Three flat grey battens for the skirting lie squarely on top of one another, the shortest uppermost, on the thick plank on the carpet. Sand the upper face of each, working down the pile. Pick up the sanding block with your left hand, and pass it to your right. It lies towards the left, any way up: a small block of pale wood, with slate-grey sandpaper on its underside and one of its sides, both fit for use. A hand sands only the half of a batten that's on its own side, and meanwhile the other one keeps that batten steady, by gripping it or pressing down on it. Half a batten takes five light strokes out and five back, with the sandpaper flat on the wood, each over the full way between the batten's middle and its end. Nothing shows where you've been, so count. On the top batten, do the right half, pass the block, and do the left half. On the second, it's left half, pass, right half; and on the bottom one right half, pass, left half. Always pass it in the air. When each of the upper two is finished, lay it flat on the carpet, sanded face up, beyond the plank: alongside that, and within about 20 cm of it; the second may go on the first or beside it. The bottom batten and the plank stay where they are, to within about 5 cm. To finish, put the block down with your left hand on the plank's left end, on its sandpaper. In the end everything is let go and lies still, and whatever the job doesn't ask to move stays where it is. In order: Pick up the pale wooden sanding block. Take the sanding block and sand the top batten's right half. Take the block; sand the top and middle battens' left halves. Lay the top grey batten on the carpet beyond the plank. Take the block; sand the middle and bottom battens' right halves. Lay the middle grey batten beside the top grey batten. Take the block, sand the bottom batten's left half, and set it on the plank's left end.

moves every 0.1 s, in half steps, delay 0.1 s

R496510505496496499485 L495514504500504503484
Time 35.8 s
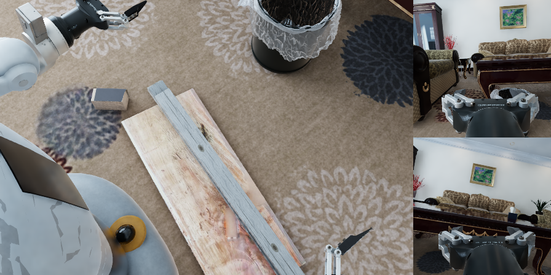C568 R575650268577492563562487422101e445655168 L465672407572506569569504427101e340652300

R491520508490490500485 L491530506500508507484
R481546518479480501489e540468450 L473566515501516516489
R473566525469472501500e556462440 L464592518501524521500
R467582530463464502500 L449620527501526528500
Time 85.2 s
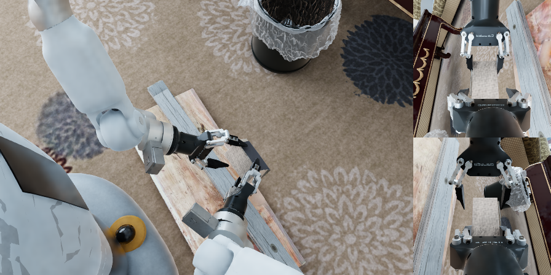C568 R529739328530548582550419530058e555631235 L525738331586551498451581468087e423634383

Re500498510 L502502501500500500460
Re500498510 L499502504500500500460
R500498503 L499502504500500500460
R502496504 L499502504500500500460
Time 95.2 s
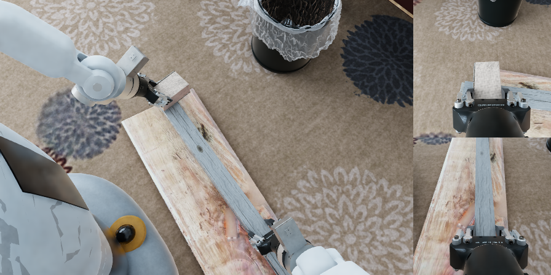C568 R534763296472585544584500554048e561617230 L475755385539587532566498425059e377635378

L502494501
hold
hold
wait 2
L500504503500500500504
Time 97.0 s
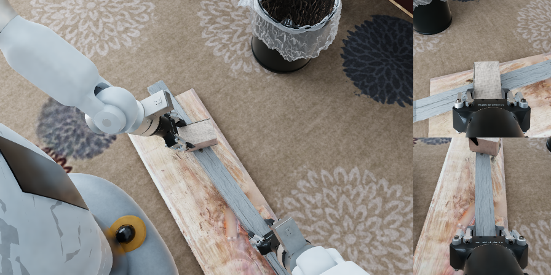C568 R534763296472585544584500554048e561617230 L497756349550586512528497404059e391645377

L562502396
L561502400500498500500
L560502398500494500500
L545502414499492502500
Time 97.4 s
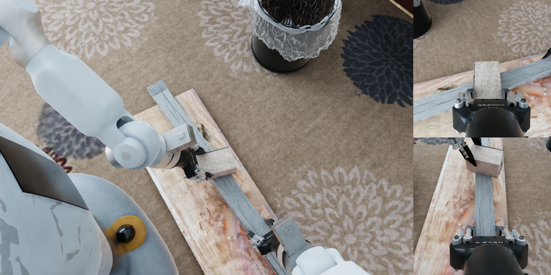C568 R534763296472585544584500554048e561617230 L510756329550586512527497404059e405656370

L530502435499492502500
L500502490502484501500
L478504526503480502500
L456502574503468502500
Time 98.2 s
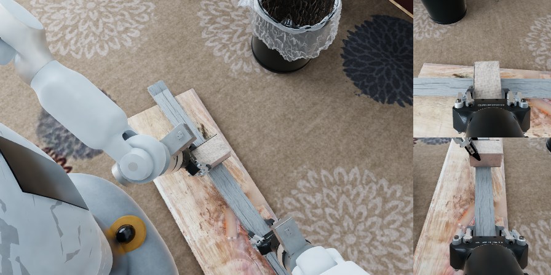C568 R534763296472585544584500554048e561617230 L503756341541586530561499421059e403660366

L438502618502478501500
L430502618502488501500
L426502614
L420502615499502502500
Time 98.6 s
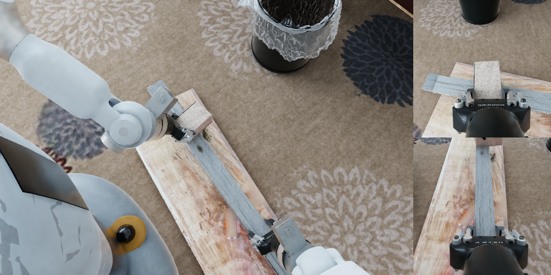C568 R534763296472585544584500554048e561617230 L490756364537586535570499429059e391650373

L421502613499506502500
L433500592500506500500
L450500562498506499500
L480502510498510499500
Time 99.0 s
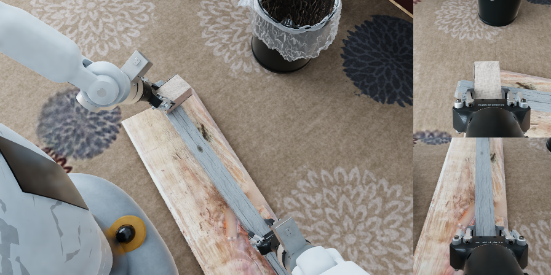C568 R534763296472585544584500554048e561617230 L477756384538587532567498426059e379636378

L499502479500514500500
L526502437497528498500
L540502417498536499500
L551502406498538499500
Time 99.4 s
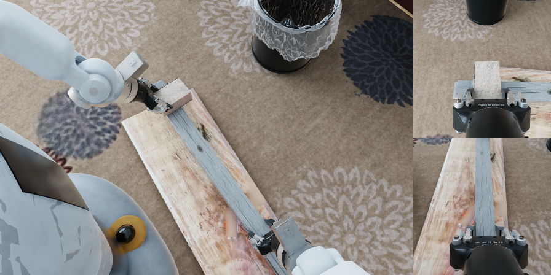C568 R534763296472585544584500554048e561617230 L478756378543586526556498417059e378634379

L560500398498538499500
L560500398498534499500
L562502396498530499500
L562502399498520499500
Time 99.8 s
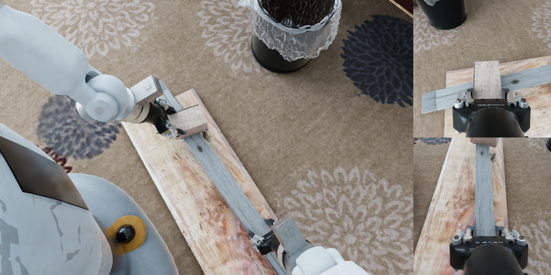C568 R534763296472585544584500554048e561617230 L490756359549586515533497406059e386639379

L562500399498514499500
L562500396497508500500
L563500397
L566500397500498500500
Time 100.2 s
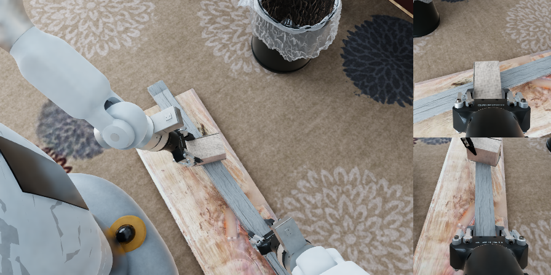C568 R534763296472585544584500554048e561617230 L503756339550586510525497403059e398649375

L562502399500492500500
L545502414498492499500
L532500434500492500500
L501502488503486502500
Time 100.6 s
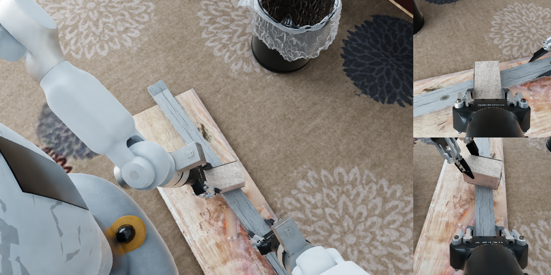C568 R534763296472585544584500554048e561617230 L514756321549586513530497405059e411660367

L480502523503480502500
L457502576503466502500
L446502600499456502500
L440502615502458501500
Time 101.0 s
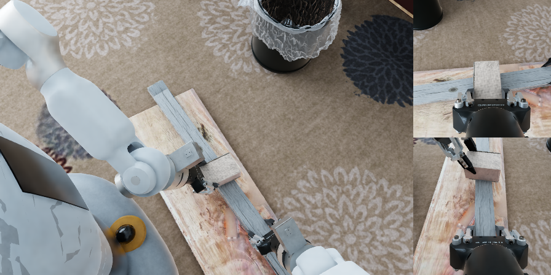C568 R534763296472585544584500554048e561617230 L509756329545586523548499412059e410661365

L441500614502462501500
L440502612500472500500
L439502617500478500500
L433502615502488501500
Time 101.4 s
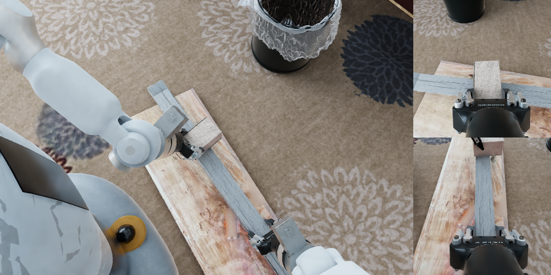C568 R534763296472585544584500554048e561617230 L497756352538586533568499426059e399655370

L428500611
L421502613502502501500
L421502611500506500500
L435500586497506500500
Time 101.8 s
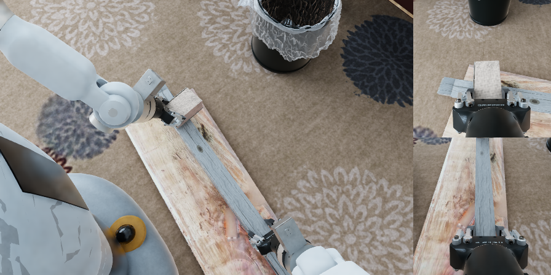C568 R534763296472585544584500554048e561617230 L483756374538586534569498427059e386643377

L450500562497506500500
L477494527
L492488511
L502490497
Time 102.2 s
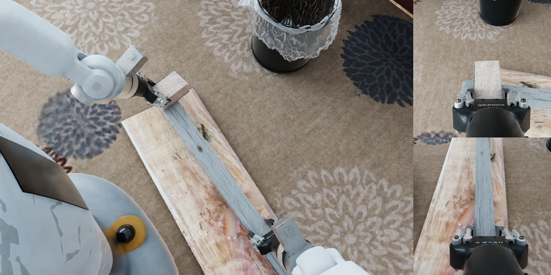C568 R534763296472585544584500554048e561617230 L475755385539587531566498425059e378633379

L501496498
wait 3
L498506499
L498510499
L502510481498506499500
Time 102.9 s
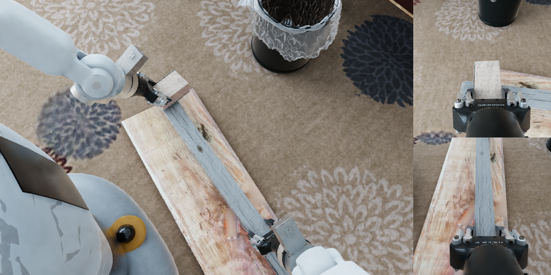C568 R534763296472585544584500554048e561617230 L475755385539587531566497425059e378633379

L508508463498514499500
L523504437498526499500
L539502419498536499500
L551502406498538499500
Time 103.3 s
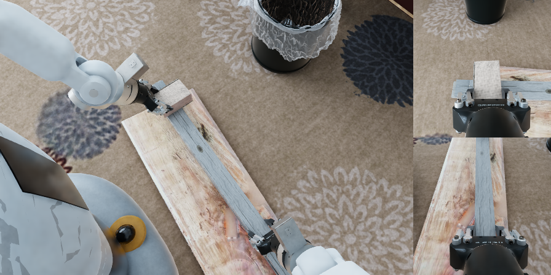C568 R534763296472585544584500554048e561617230 L478756377543586526555497417059e379634379

L557502405500538500500
L562502399498532499500
L562500399498528499500
L562502399498522499500
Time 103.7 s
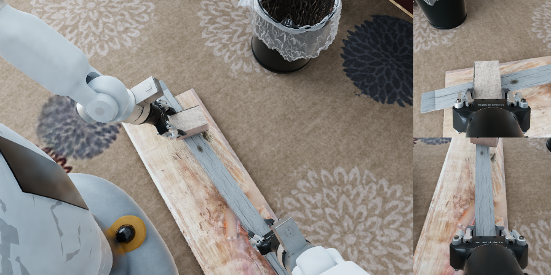C568 R534763296472585544584500554048e561617230 L490756358549586515534497406059e387639379

L562502399498514499500
L562502399500508500500
L562500399
L560500398497496500500
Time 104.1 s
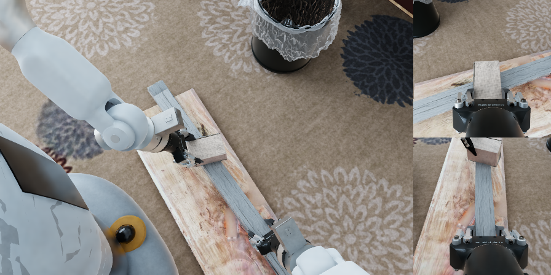C568 R534763296472585544584500554048e561617230 L503756339550586511525498403059e399649375

L562502399498492499500
L549502416498492499500
L532500434500492500500
L501502488503486502500
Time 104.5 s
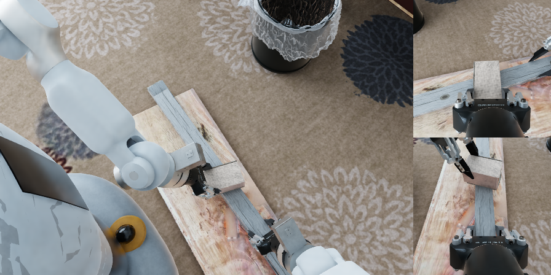C568 R534763296472585544584500554048e561617230 L513756321549586513530497405059e412659367

L479502524502482504500
L457502576503466502500
L445502602502454501500
L439502610500458500500
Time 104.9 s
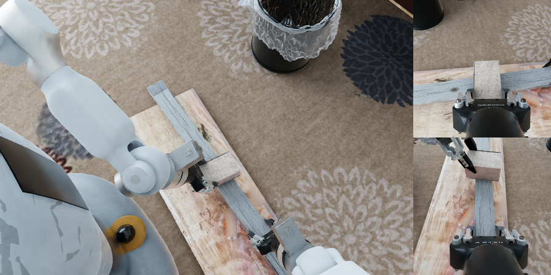C568 R534763296472585544584500554048e561617230 L509756329545586524548499412059e410661366

L440502615502462501500
L439502617502470501500
L439502617500478500500
L432502616500488500500
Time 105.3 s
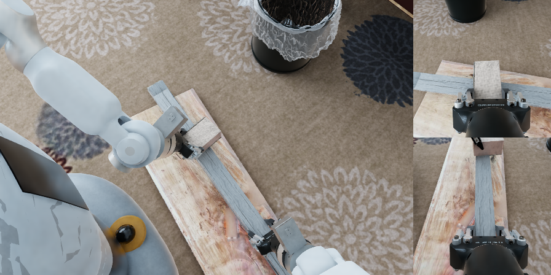C568 R534763296472585544584500554048e561617230 L497756352538586534568499427059e399655371

L426502614
L421500613502502501500
L422500612502506501500
L437500586499508502500
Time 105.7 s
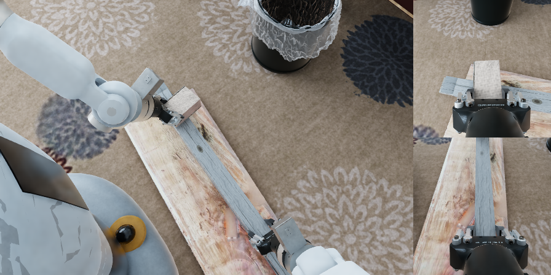C568 R534763296472585544584500554048e561617230 L484756373537586535570499429059e387643377

L453500562497506500500
L482500511497510498500
L500502477498514499500
L526502437498526499500
